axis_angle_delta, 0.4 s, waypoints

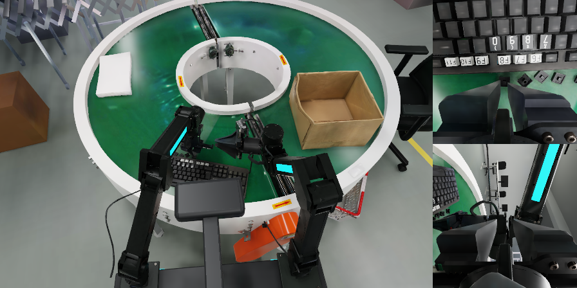R 372 -26 220, 20 98 0, 0 0 100, 24. L 460 77 29, 0 1 -100, 30 95 1, 8. Camera -143 -8 961, 57 -1 -82, -6 -100 -3

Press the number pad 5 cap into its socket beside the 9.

right position: 0.0 0.0 0.0; rotation: 0.06 0.90 0.44 0.3; gripper: 2.5
left position: -0.1 0.0 -0.9; rotation: -0.64 0.43 -0.64 0.6; gripper: 0.7
